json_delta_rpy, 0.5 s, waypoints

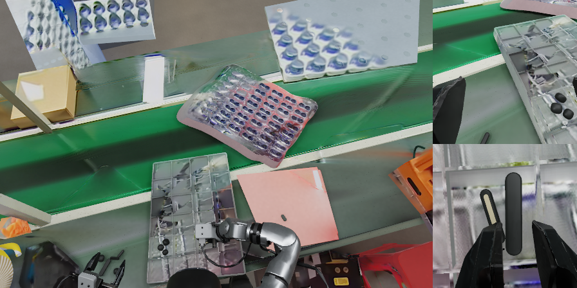R 232 -11 39, 1 47 -88, 100 -4 -1, 21. L 161 288 199, 91 -32 -27, -32 -95 4, 80. Camera 63 -43 1138, 45 -2 -90, -7 -100 -1

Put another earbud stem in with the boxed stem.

{"right": {"position": {"x": 4.9, "y": -13.1, "z": 62.9}, "rotation": {"roll": 9.7, "pitch": 6.8, "yaw": -0.5}, "grip": 0.36}, "left": {"position": {"x": 0.0, "y": -0.2, "z": 0.2}, "rotation": {"roll": 0.0, "pitch": 0.0, "yaw": -0.1}}}
